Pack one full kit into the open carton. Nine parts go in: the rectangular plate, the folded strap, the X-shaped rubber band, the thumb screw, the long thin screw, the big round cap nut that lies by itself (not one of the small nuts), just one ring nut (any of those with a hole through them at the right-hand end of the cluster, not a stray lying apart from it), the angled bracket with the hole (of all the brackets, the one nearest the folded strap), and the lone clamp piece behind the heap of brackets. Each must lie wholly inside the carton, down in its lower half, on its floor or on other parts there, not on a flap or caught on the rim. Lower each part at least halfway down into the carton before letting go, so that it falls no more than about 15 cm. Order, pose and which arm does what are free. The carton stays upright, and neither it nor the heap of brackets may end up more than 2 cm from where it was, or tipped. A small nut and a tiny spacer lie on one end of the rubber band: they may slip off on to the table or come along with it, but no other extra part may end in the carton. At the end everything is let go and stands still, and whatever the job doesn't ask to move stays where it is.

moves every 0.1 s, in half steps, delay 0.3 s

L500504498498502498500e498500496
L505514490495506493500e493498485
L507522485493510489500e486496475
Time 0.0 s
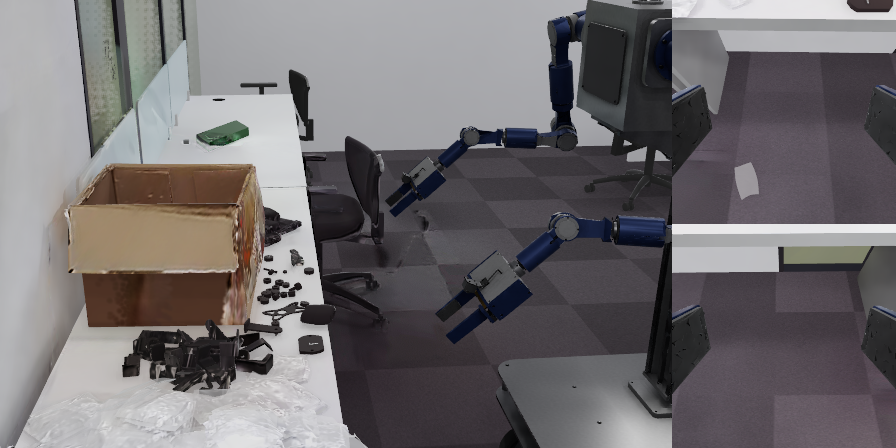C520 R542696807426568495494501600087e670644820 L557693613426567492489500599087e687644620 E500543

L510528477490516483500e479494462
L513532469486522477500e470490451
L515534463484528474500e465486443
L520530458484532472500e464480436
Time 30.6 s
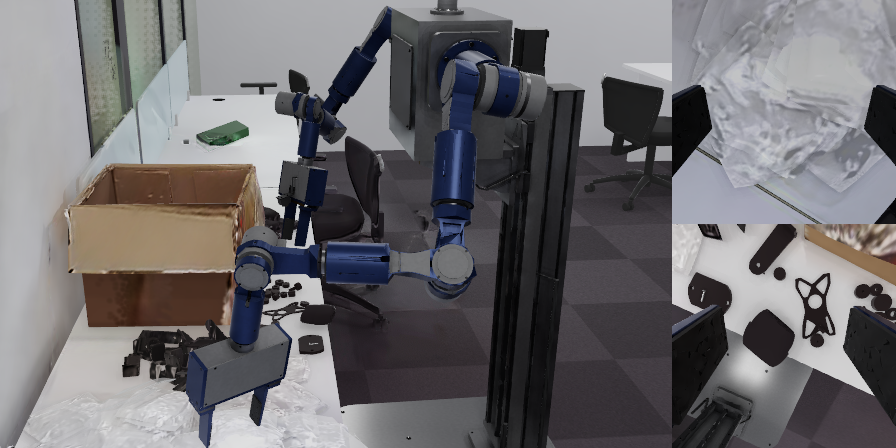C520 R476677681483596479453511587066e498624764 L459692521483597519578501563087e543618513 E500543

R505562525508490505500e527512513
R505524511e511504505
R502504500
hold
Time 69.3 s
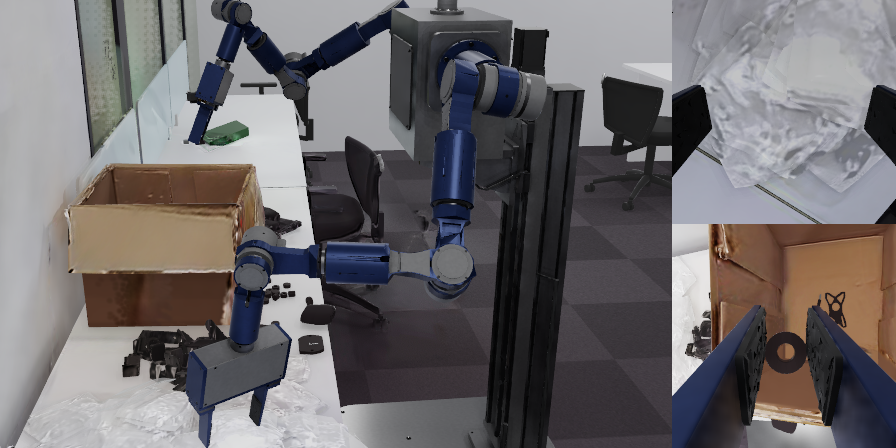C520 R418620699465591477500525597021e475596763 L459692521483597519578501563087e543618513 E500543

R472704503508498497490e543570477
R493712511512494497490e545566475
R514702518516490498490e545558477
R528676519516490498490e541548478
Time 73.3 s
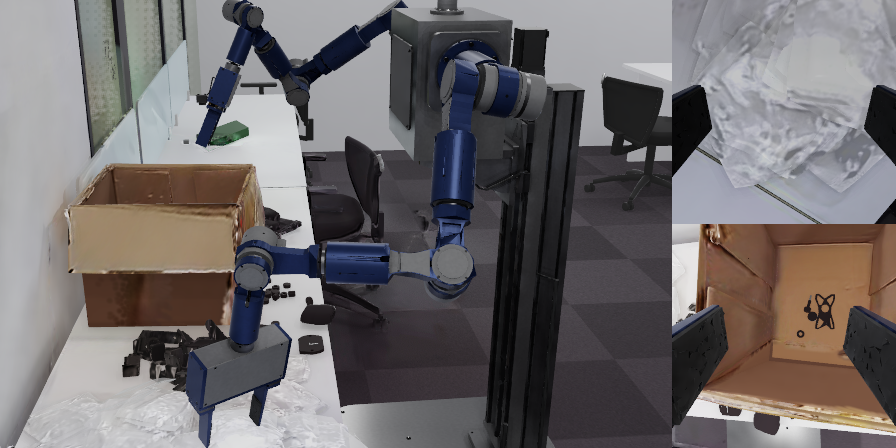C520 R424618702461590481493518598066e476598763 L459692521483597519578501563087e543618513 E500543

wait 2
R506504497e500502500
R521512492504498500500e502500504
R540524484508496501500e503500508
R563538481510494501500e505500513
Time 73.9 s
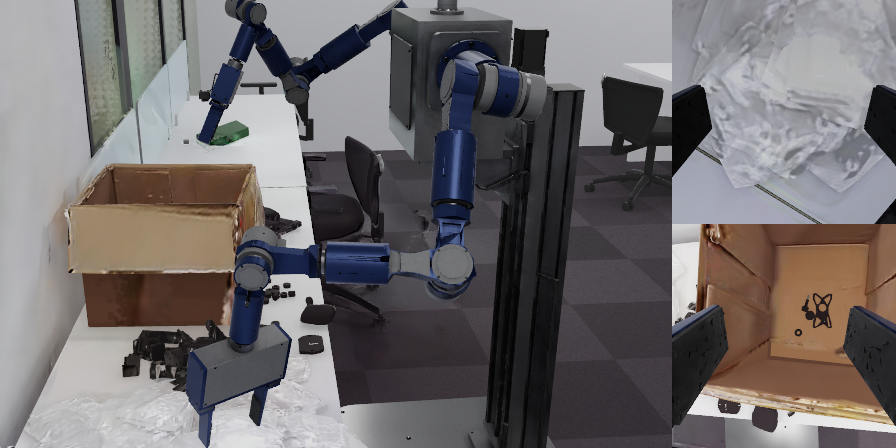C520 R425617703461590481494518598066e476597764 L459692521483597519578501563087e543618513 E500543

R582550483512492501500e506500519
R602562489514490498500e506500521
R619572501515488496500e507498523
R631576517515486494500e507498527
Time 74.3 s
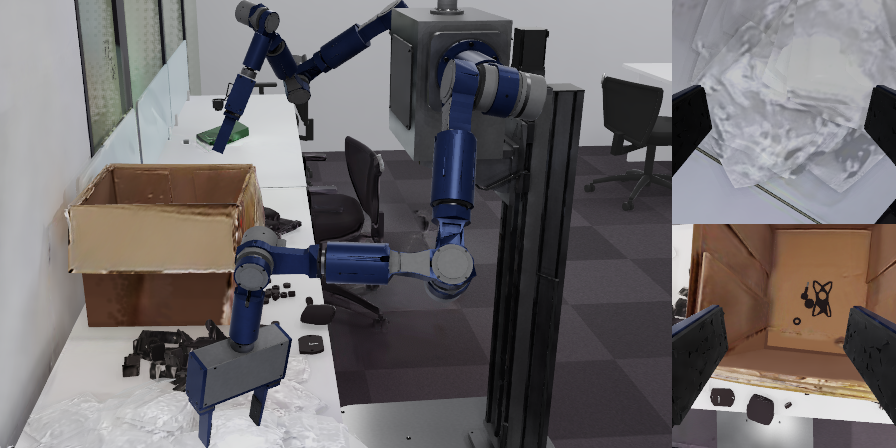C520 R435623700461591485491512599066e476597766 L459692521483597519578501563087e543618513 E500543

R641578534517486490500e507496527
R645574551517488488500e507494525
R644568565516488486500e507494527
R634556576516490486500e507494527
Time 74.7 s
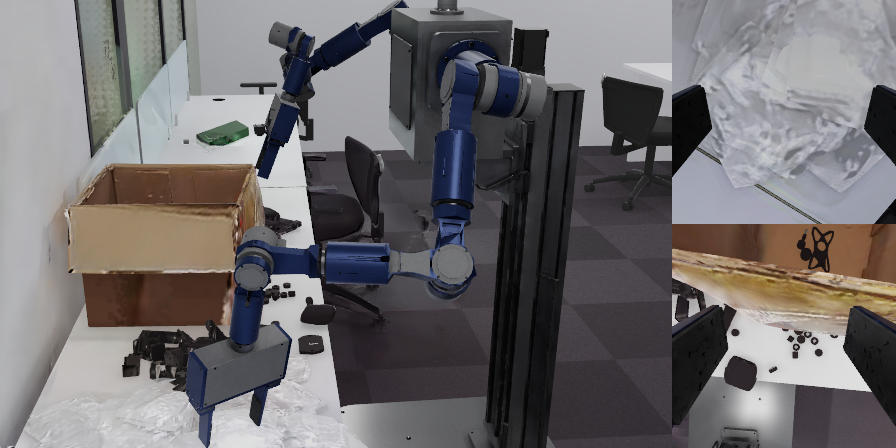C520 R461639701465594492483502599066e478596770 L459692521483597519578501563087e543618513 E500543

R618542578516492486500e506494521
R597528569513492487500e504494517
R572518556509494491500e504496515
R542510535505498494500e503498510
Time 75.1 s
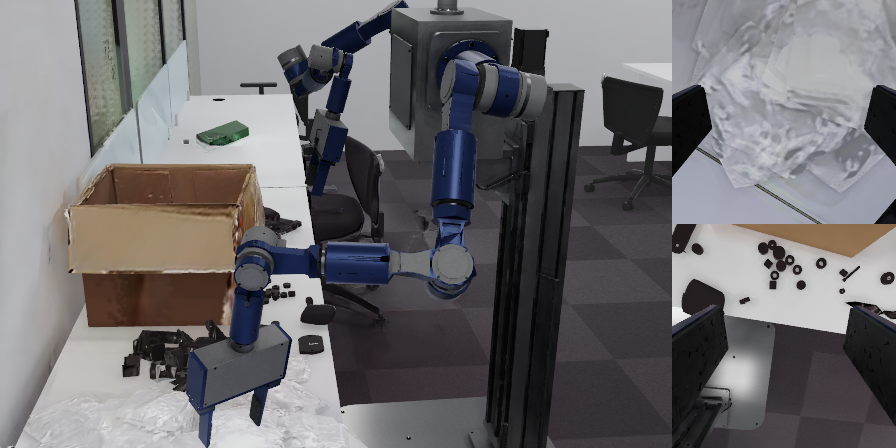C520 R490652715475597501476493597066e479595775 L459692521483597519578501563087e543618513 E500543

R515504514e502500504
hold
hold
hold
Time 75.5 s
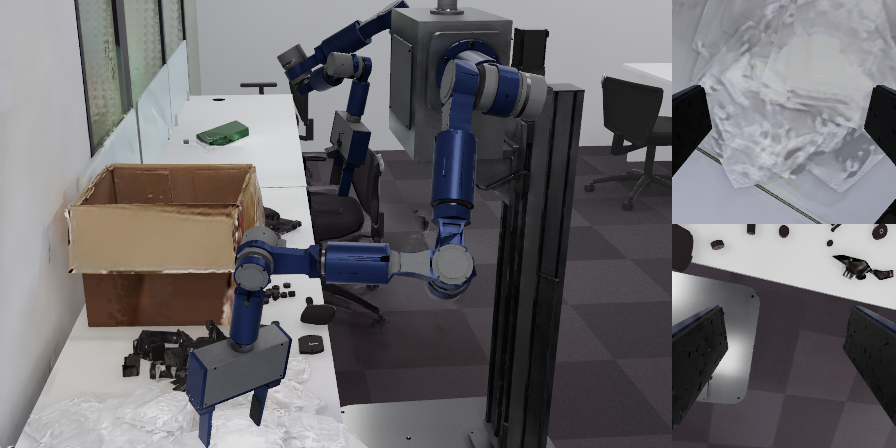C520 R503655725481598506472488595066e479594778 L459692521483597519578501563087e543618513 E500543

hold
R498504496500502500500e502504500
R489514487496510502500e506512501
R478526477492522503500e513520506
R467538472489530507500e519530506
R453550473489538509500e525538509
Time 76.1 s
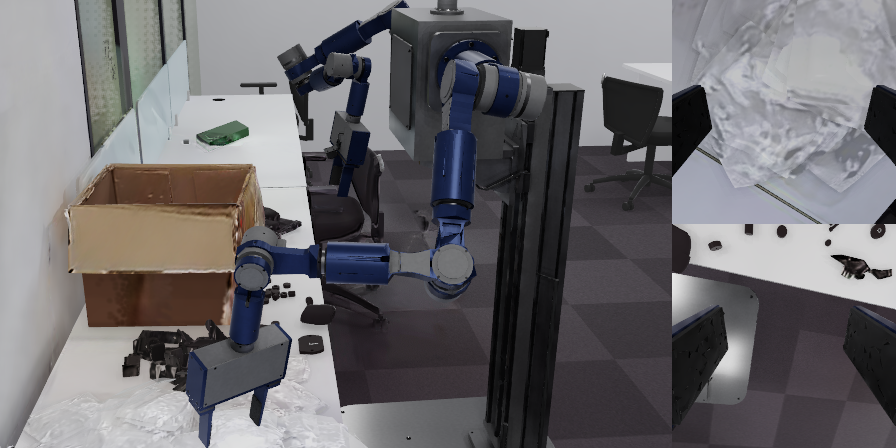C520 R502655725480598506474489596066e480595778 L459692521483597519578501563087e543618513 E500543

R442562477491544511500e531544510
R435572489492548515500e537548510
R429580504494548519500e543548513
R427586522498546522500e546548517
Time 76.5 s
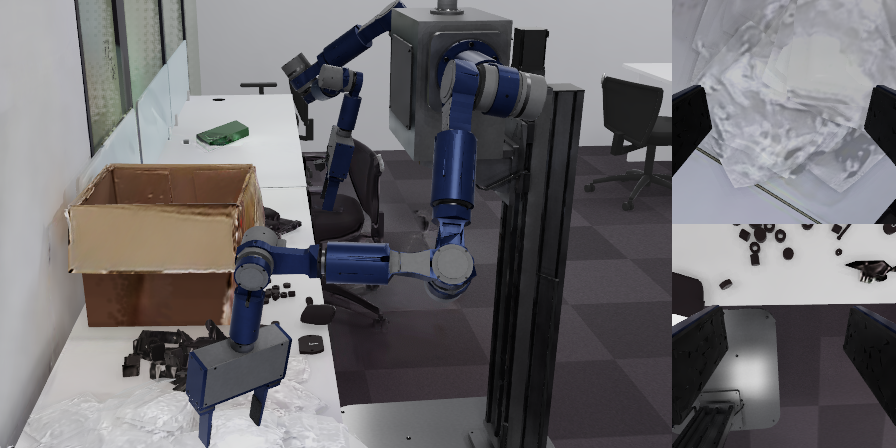C520 R494664719476597504499496600066e484601780 L459692521483597519578501563087e543618513 E500543

R431588541502542522500e550546518
R439586556503538525500e552542518
R448580567505532525500e552538518
R458572572509526523500e551534516
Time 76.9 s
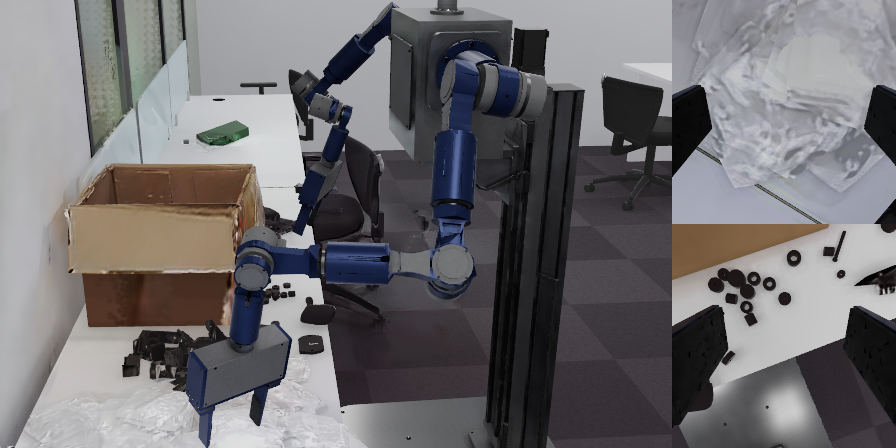C520 R478681720464593511533502594066e493611782 L459692521483597519578501563087e543618513 E500543

R468564573512520521500e547530511
R476552566510514519500e541524511
R486540557508508517500e535516510
R493530542507504513500e525512507
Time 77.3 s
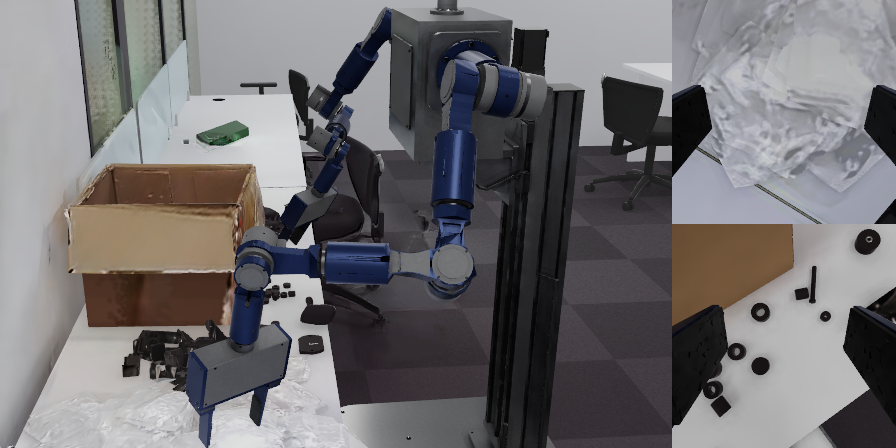C520 R467697734452584524553506585066e503619786 L459692521483597519578501563087e543618513 E500543

R497518524505502507500e514508502
R499506508e506504499
hold
hold
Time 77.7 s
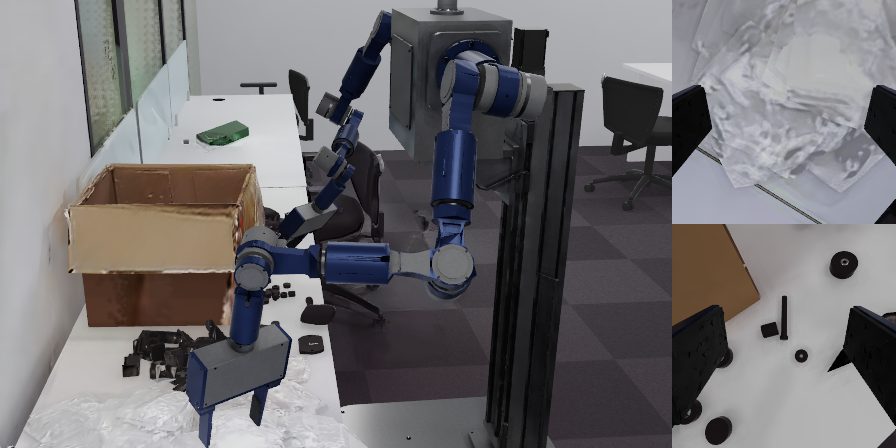C520 R464704744444577532557508582066e510622788 L459692521483597519578501563087e543618513 E500543

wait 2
R491508505500500500495
R483518506500502500495
R481520508500502500489
R481518506500500500489
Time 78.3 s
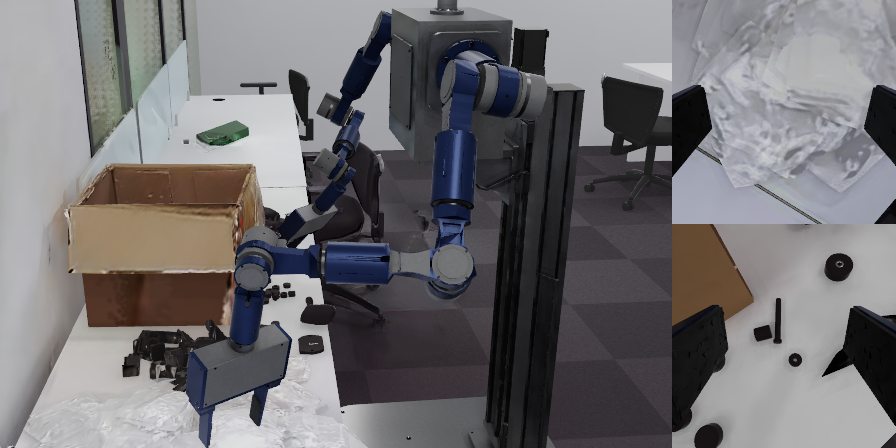C520 R464705745444576533557507582064e510622788 L459692521483597519578501563087e543618513 E500543

R481518506500500500489
R481520506500500500489
R481520506500500500489
R483520508500500500489
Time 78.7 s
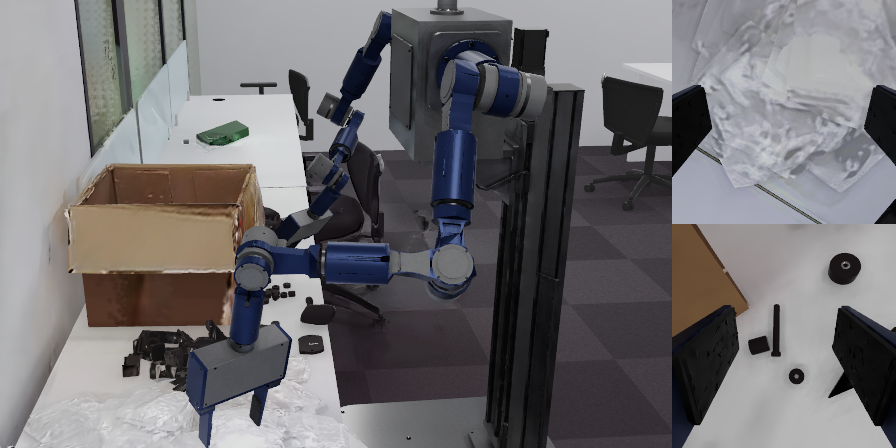C520 R460709748445576533558507581051e510622788 L459692521483597519578501563087e543618513 E500543

R483520508500500500489
R489512505500500500489
R490510503500500500489
R487516507500500500489
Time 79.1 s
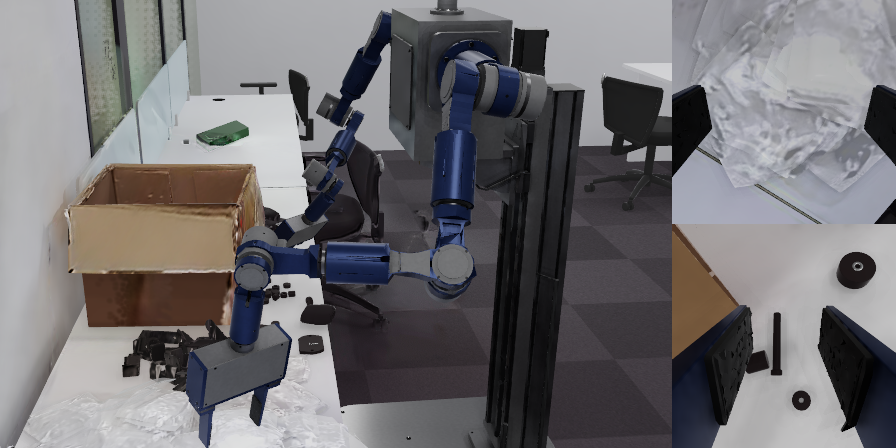C520 R457714749445576534558507581034e510623787 L459692521483597519578501563087e543618513 E500543

R489516507500500500490
R491514505500500500494
R492512503
R494510503
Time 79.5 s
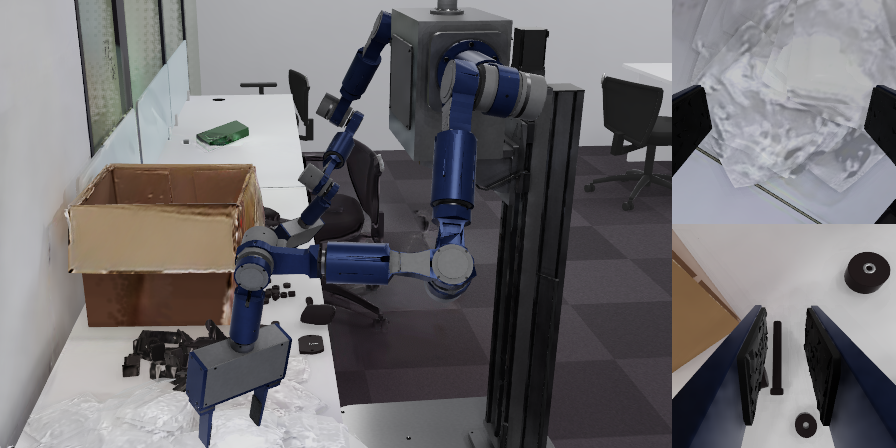C520 R454717750445576534559507581018e510623787 L459692521483597519578501563087e543618513 E500543

R496506502500500500495
R498502500498500500495
R500500500498502500493
R502496498498502500494
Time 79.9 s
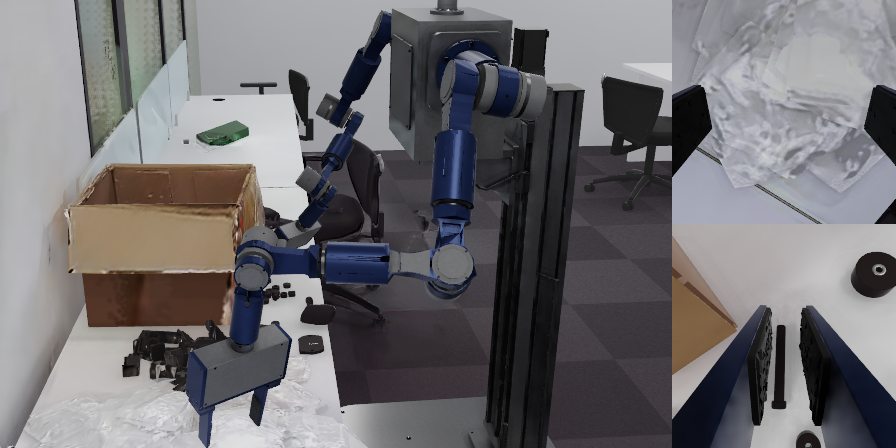C520 R453718751445576534558506581014e510623786 L458692521483597519578501562087e543618513 E500543

R500498498500500500495
R500500500500500500495
R500502500500500500495
R500500500500500500495
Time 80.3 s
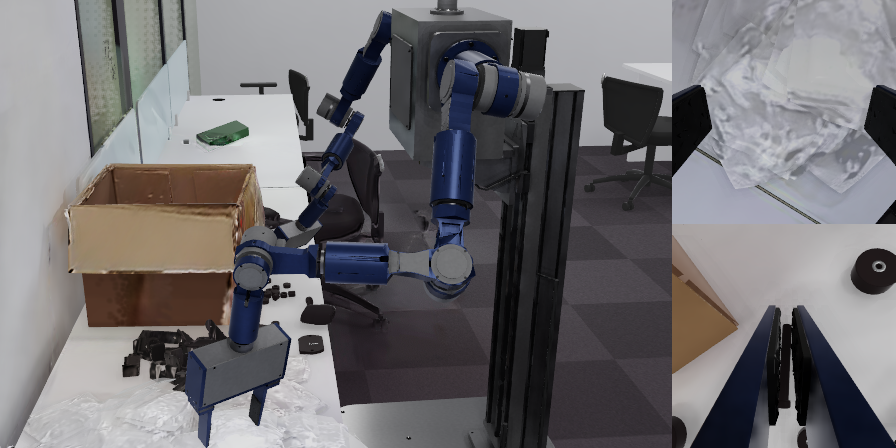C520 R453718751445577533558507581005e510623786 L458692521483597519578501562087e543618513 E500543

R506492497500500500505
R511486493
R515482492
R517480492
R515484494
R515486494
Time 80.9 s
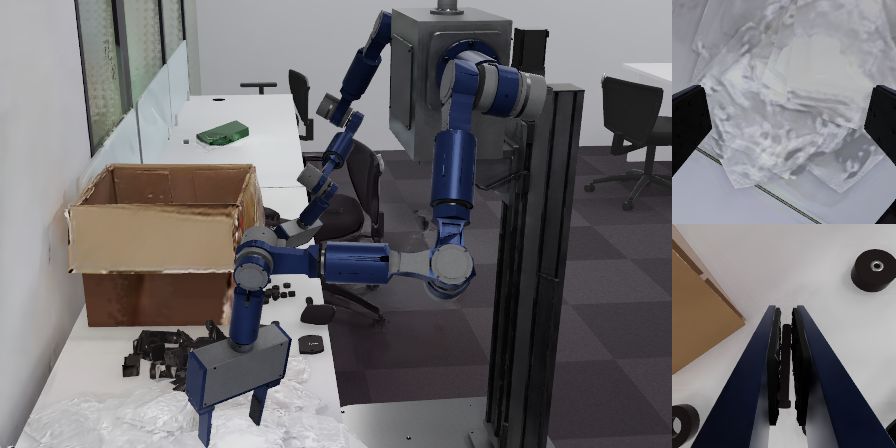C520 R454716749445577533558507581005e510623786 L458692521483597519578501562087e543618513 E500543

R517484494
R517482492
R511488495
R502496498
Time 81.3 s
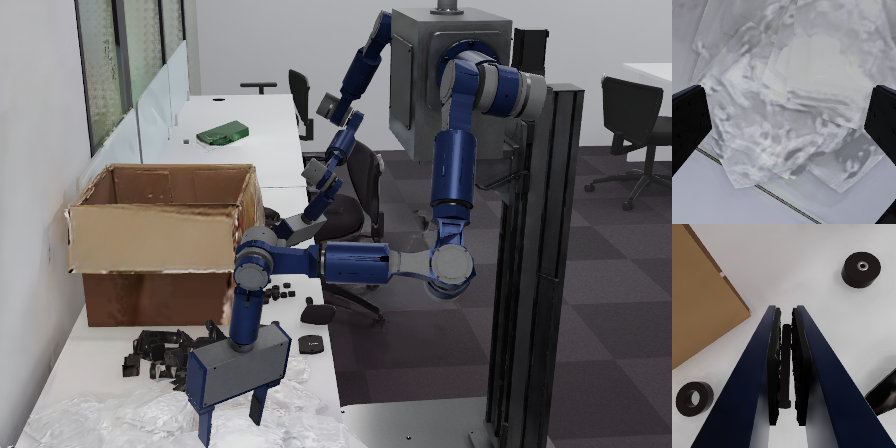C520 R457712748445577533558507581005e510623787 L458692521483597519578501562087e543618513 E500543

R500500502
hold
hold
hold
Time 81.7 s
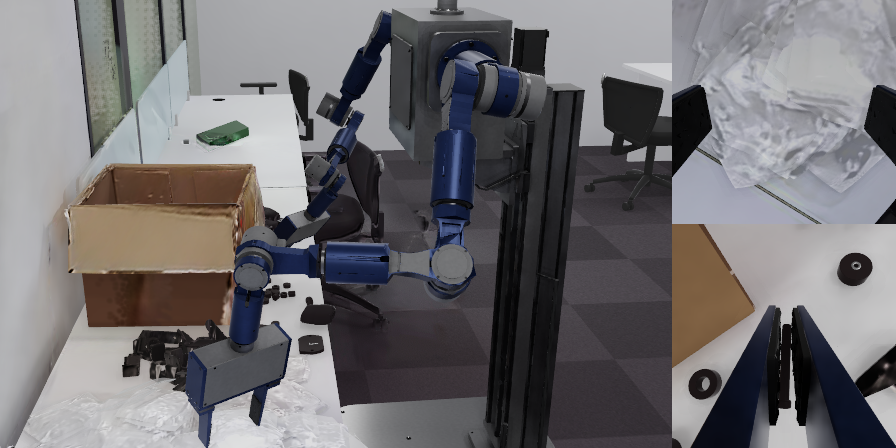C520 R459710747445577533558508581005e510622787 L458692521483597519578501562087e543618513 E500543

hold
R502500498e500500500
R507496493499500494500e496498500
R514490483497500488500e492494501
R523484474494498483500e488492501
R530478465492496479500e486488502
R537472460493492477500e482486502
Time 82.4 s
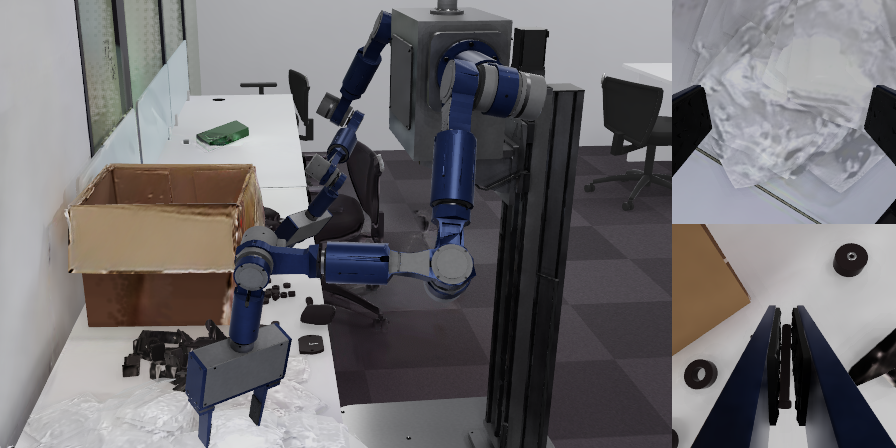C520 R461710746448579532559506581005e510622787 L458692521483597519578501562087e543618513 E500543

R546464451491488473500e480484502
R554454448489484469500e477482504
R563444445488478466500e477480504
R569436445487474468500e477480504
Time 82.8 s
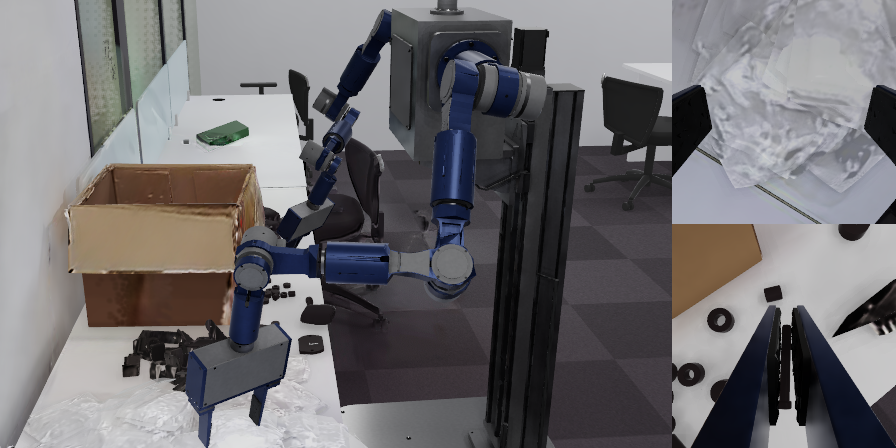C520 R468705738460588526555501583005e506620788 L458692521483597519578501562087e543618513 E500543

R574430450489468469500e478480502
R579426457489462469500e476478501
R582422467489460471500e477476504
R581422479491458473500e479478504
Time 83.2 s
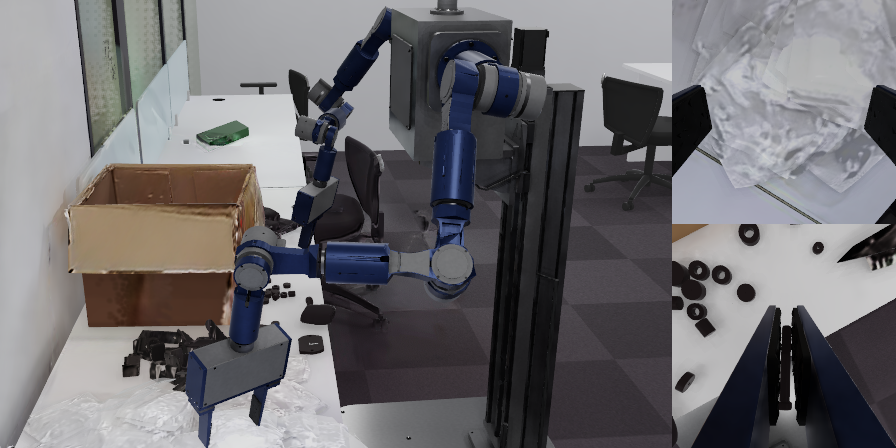C520 R483692727479597513539497592005e502616789 L459692521483597519578501562087e543618513 E500543

R578426489493458477500e482478502
R573432498492458481500e483480504
R566440505494460483500e485482504
R557448510496464485500e486484500
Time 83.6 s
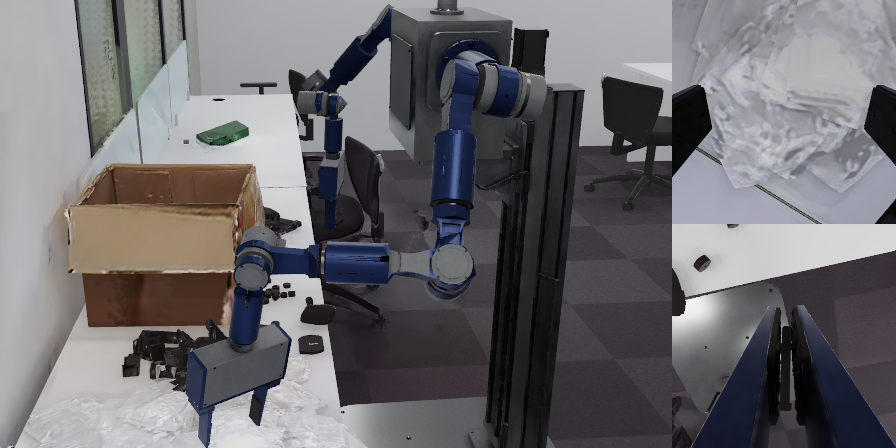C520 R500676720498600502509498600005e497611789 L459692521483597519578501562087e543618513 E500543

R545458513497470490500e490488501
R531470513499478494500e492490501
R517484508500488496500e496494500
R508494503e498498500
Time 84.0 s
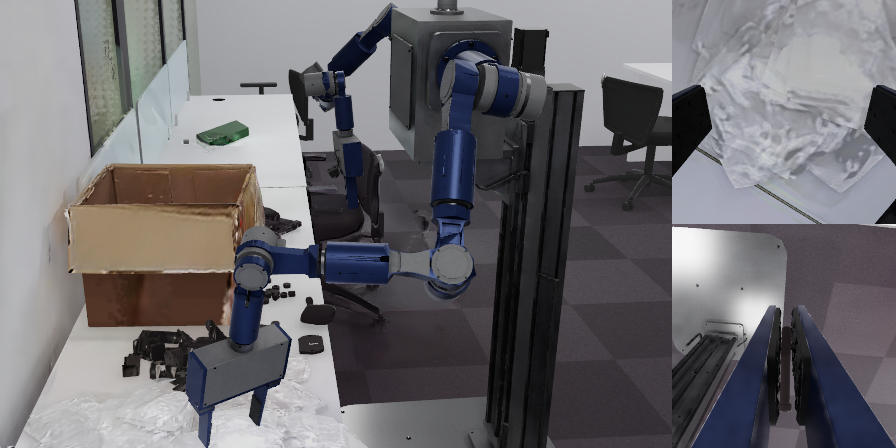C520 R513664722510599499481503598005e494607790 L459692521483597519578501562087e543618513 E500543

hold
hold
hold
hold
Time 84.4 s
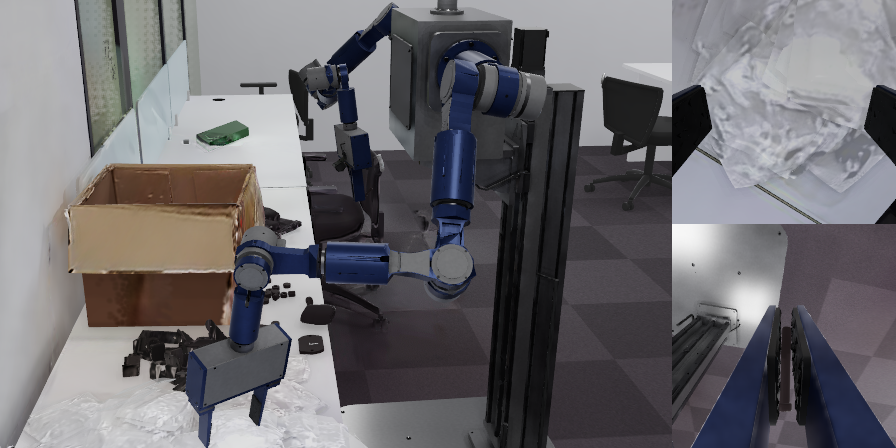C520 R516661724513599500474503597005e493606790 L459692521483597519578501562087e543618513 E500543

R473498487497500506500e496496498
R400482455490506519500e480488484
R312450417482514534500e460478465
R246402395475518543500e442464447
R220348394469520547500e435450436
R336396439481512528500e462466462
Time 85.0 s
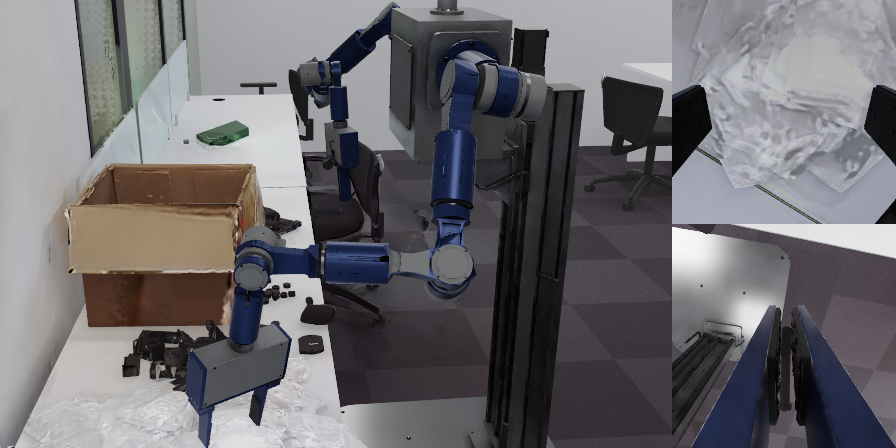C520 R501658717503600495477505597005e490604787 L458692521483597519578501562087e543618513 E500543

R352372451481512528500e462460460
R311310448472514535500e452442444
R316280455466514534500e454432442
R376322474473508523500e467442454
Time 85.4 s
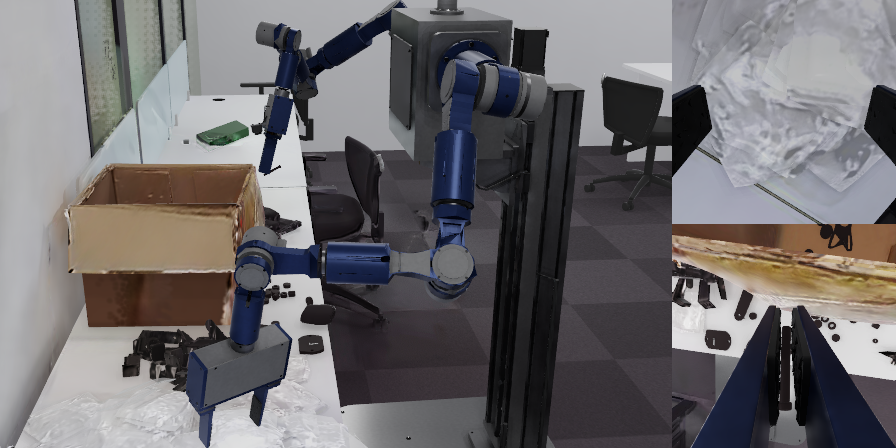C520 R455633700474594479484517597005e479595777 L459692520483597519578501563087e543618513 E500543

R433390486485504512500e481462470
R477458493493502505500e493486487
R498492498
hold
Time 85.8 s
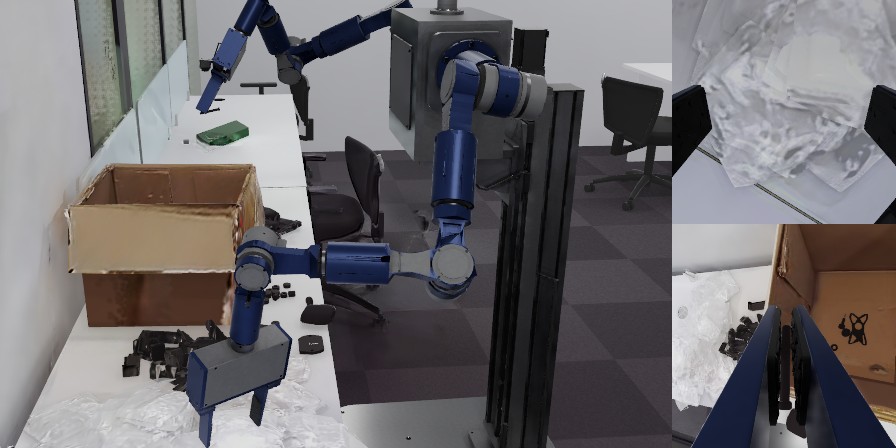C520 R424595692454581465487533593005e471584767 L459692520483597519578501563087e543618513 E500543

hold
hold
R488516497500500498500e502510496
R459560487499502494500e507536489
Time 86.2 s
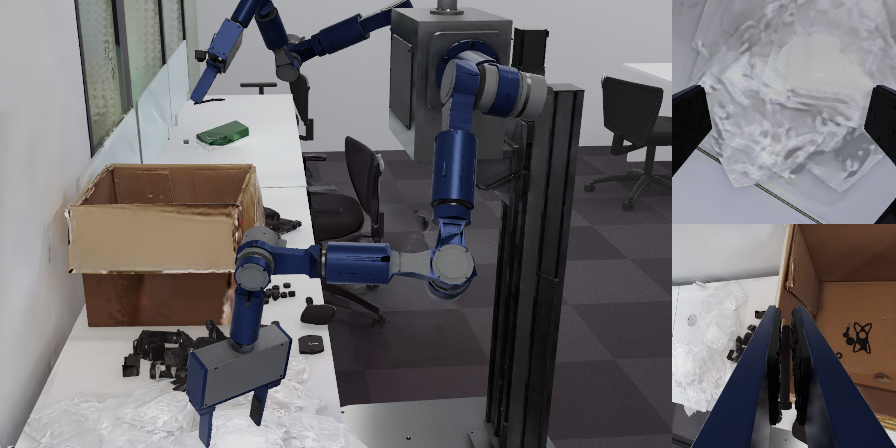C520 R422592692453580463486534593005e471584766 L459692520483597519578501563087e543618513 E500543

R425624483497506490500e518568480
R411696490504510484500e531594473
R420760509512510483500e546606467
R454804529522506484500e560610469
R497820548530500485500e568604469
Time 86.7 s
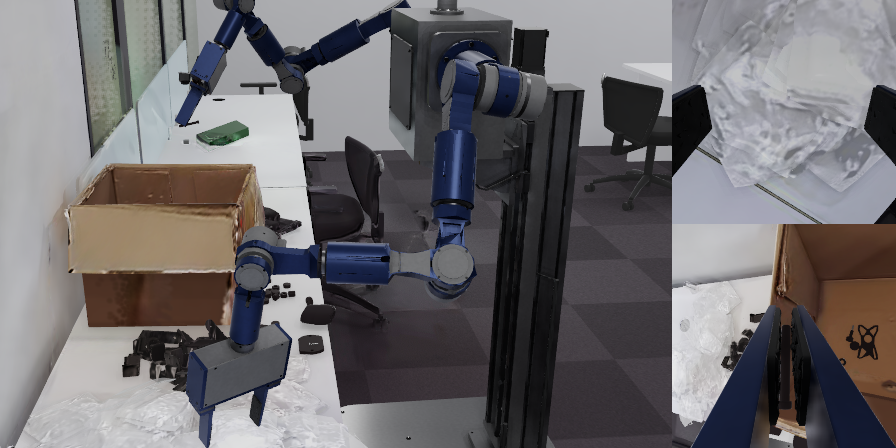C520 R411610690456582464491535593005e474593763 L459692520483597519578501563087e543618513 E500543

R538796553532492486500e568588471
R561734547526490487500e557566478
R549642530517492492500e538540488
R521554512506496497500e515516496
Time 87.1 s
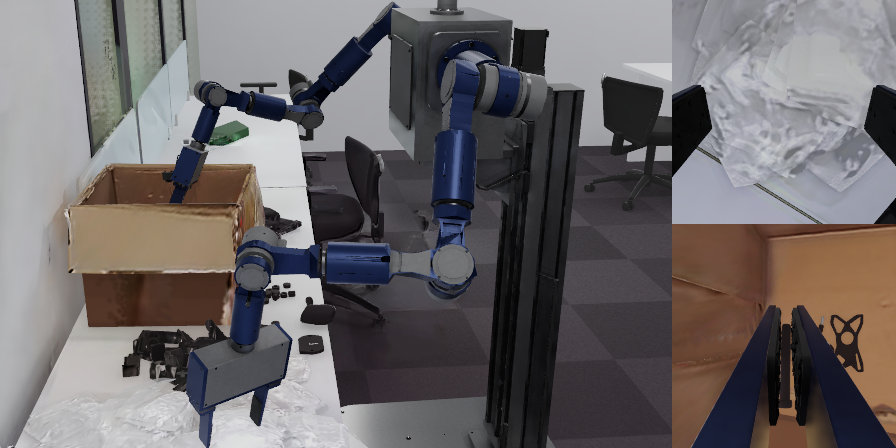C520 R403672697464591481496519598005e485613757 L459692520483597519578501563087e543618513 E500543

R504510500
hold
hold
hold
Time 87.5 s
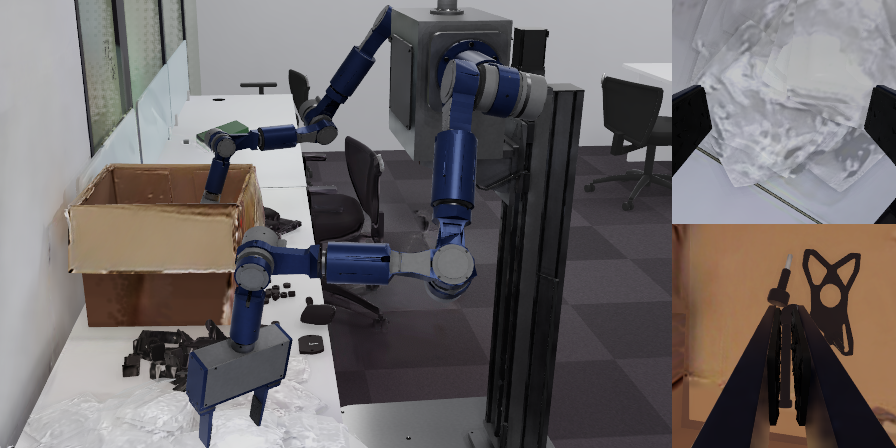C520 R412698703471595489492509599005e492621754 L459692520483597519578501563087e543618513 E500543

R498500500500500500540
R500500500500500500540
R500498500500500500540
R500500502500500500521
R500502500500500500507
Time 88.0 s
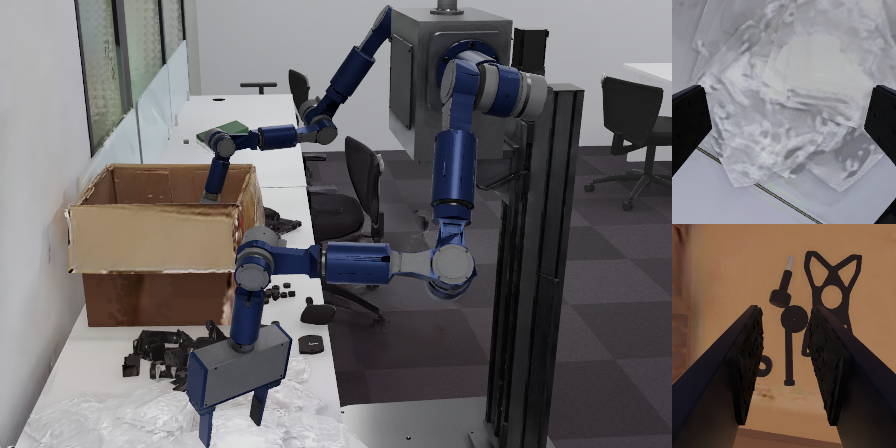C520 R412698702470595489492509599035e492621754 L459692520483597519578501563087e543618513 E500543

hold
hold
hold
hold
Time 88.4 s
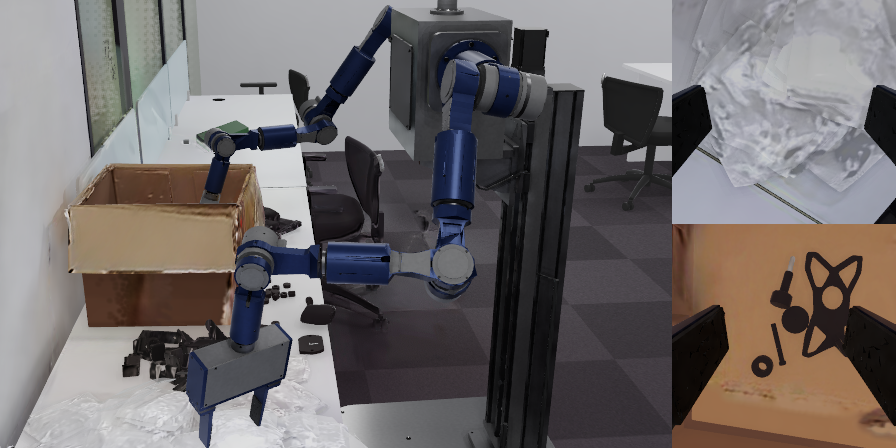C520 R412698702470595489492509599065e492621754 L459692520483597519578501563087e543618513 E500543

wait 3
R498488498e498498500
R491458491498498502500e490492501
R486418484498496502500e480482500
R484382480498494502500e470470499
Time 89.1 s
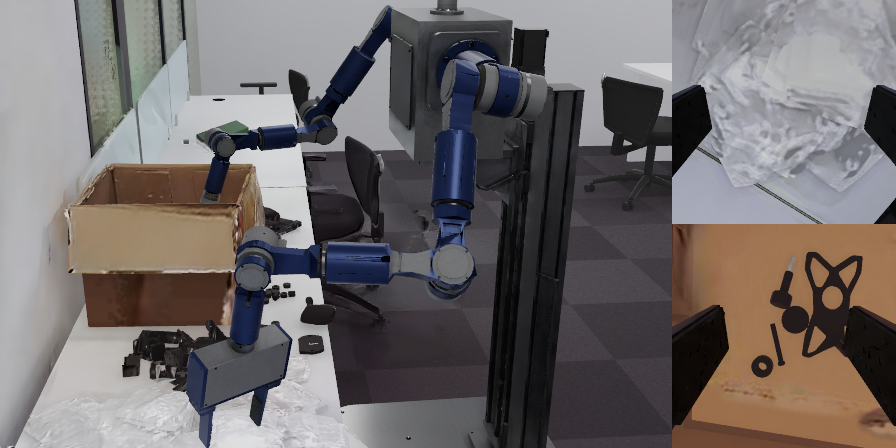C520 R412698702470595489492509599065e492621754 L459692520483597519578501563087e543618513 E500543

R488356481498492502500e464462498
R498342484500490504500e464458498
R509338489502488504500e464456498
R521346496502488504500e466454498
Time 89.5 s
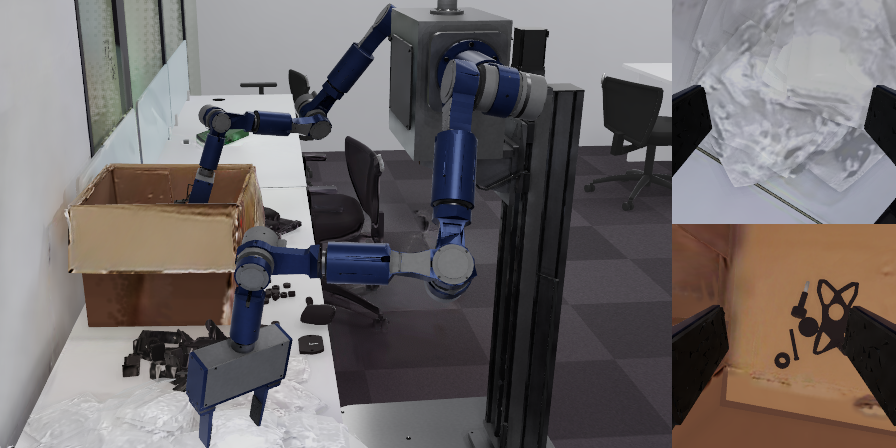C520 R410678698470594486488511599065e487617754 L459692520483597519578501563087e543618513 E500543

R526364503503488506500e470458501
R527388507505490507500e476462501
R525416509504492504500e482470500
R515450506e488482499
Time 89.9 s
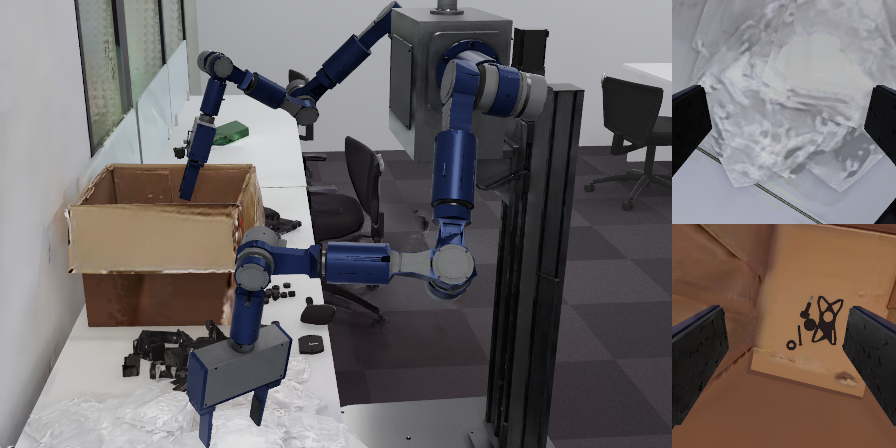C520 R412646696469594484479510597065e480608753 L459692520483597519578501563087e543618513 E500543

R506482503e496492498
hold
hold
hold
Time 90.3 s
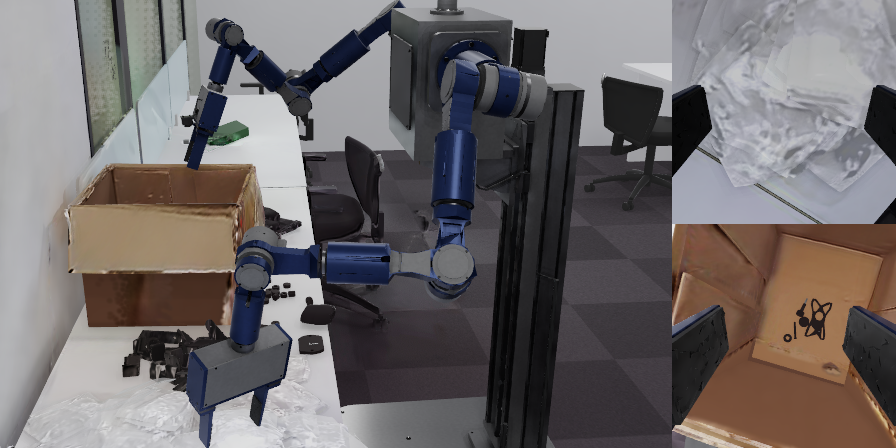C520 R416631698467593484475507596065e477603753 L459692520483597519578501563087e543618513 E500543

hold
R532506465502488496500e502504482
R618518387505456489500e509516439
R714520319508420483500e524526396
R764508312508402485500e536524375
R749492359505410491500e539516386
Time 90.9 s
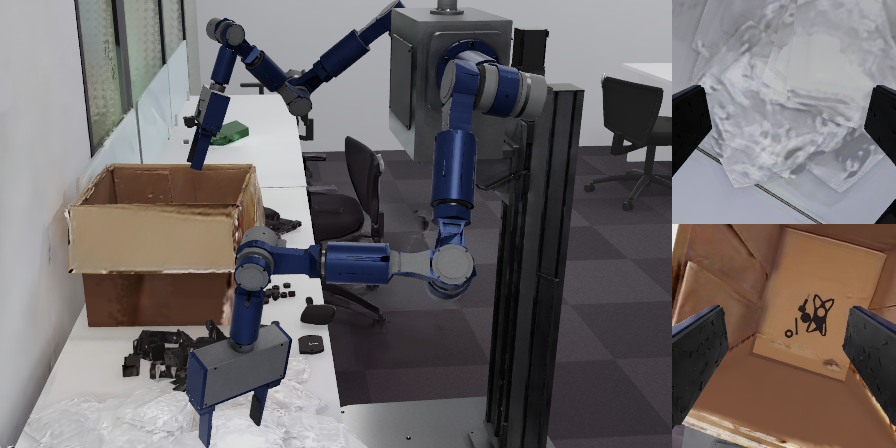C520 R422631693470594483468506594065e478603750 L459692521483597519578501563087e543618513 E500543

R668488422502440496500e531508423
R568492471502476498500e514502467
R513498495
hold
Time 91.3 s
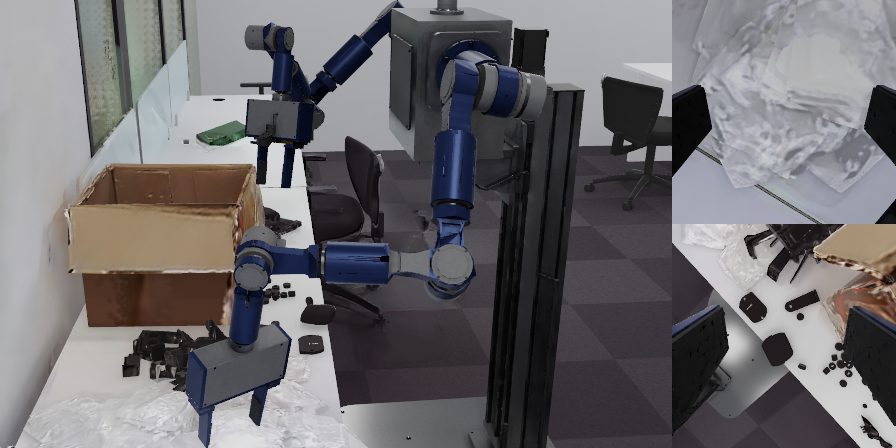C520 R471632660491597476419507558065e483607729 L459692521483597519578501563087e543618513 E500543

hold
hold
R501510494500498500500e504504500
R502536478500490498500e510514497
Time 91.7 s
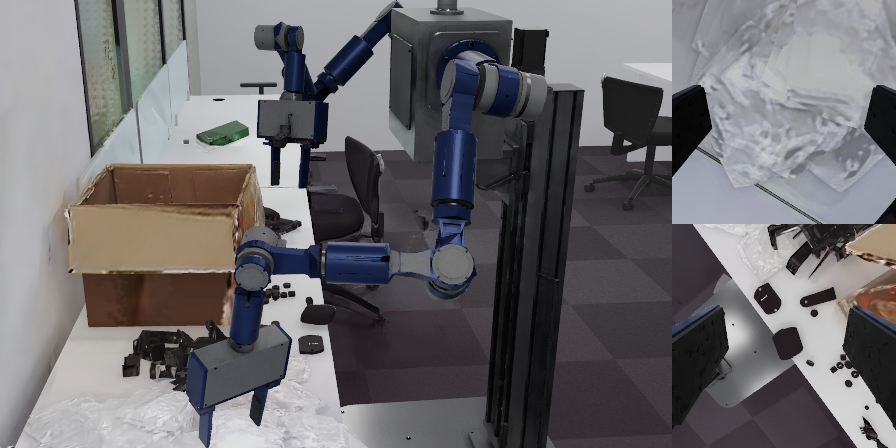C520 R476632658494597477415507553065e485607725 L459692520483597519578501563087e543618513 E500543

R504570462502482496500e521524494
R507604453504476496500e529532493
R514634447506470499500e535536492
R522656452508466501500e541540491
R528668465510462503500e545540491
